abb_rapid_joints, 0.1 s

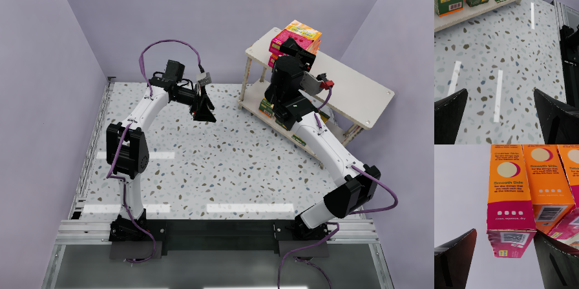R joints 30 90 92 -2 60 89, 464 -197 456, 86 -51 -1, -3 -3 -100, 71. L joints -16 118 107 -48 66 33, 394 35 226, -6 -94 -34, -92 -7 38, 86. Camera -139 44 962, 47 -3 -88, -1 -100 3
T_ROB_R: MoveAbsJ [29.7,90.5,91.7,-2.1,59.5,88.7], vmax, fine, tool0;
T_ROB_R: g_MoveTo 70.6;
T_ROB_L: MoveAbsJ [-16.4,118.1,107.2,-47.9,66.4,33.2], vmax, fine, tool0;
T_ROB_L: g_MoveTo 85.9;

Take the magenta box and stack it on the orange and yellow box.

T_ROB_R: MoveAbsJ [33.5,94.4,97.7,-4.8,68.8,81.6], vmax, fine, tool0;
T_ROB_R: g_MoveTo 71.7;
T_ROB_L: g_MoveTo 86.6;
